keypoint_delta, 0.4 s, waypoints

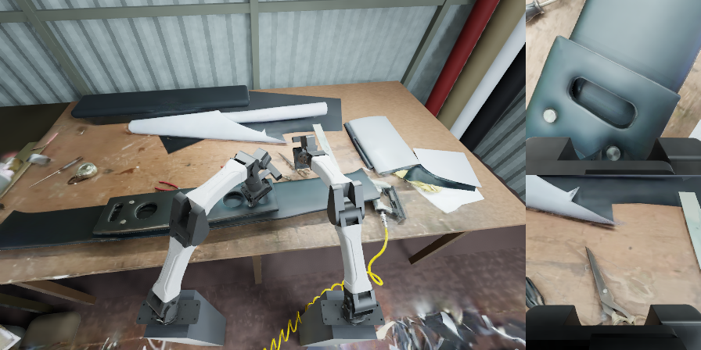R 175 814 722, -13 70 70, 98 0 18, 26. L -52 762 481, 18 98 12, 56 0 -83, 30. Camera 872, 0 77 63, 100 0 0

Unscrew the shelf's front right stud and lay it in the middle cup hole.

R497531499498512489506511491 L503510503499500491493501498
